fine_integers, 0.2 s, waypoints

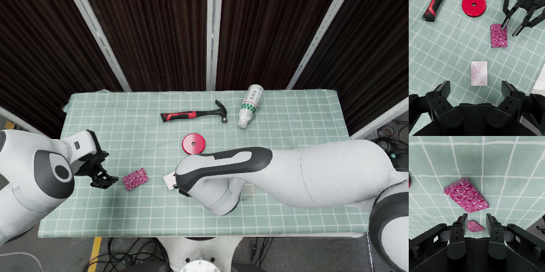R 388 77 65, 2 64 -76, -100 -3 -5, 32. L 395 279 181, 17 -30 -94, -86 -51 0, 85. Camera 192 -24 895, 41 1 -91, 3 -100 0
38776,7659,6462,-18415,17641,6234,3229,39498,27896,18125,25504,-14484,4454,8497

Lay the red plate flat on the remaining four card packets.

42919,6161,6182,-18428,17722,6338,4922,39519,27883,18141,25483,-14483,4462,8467
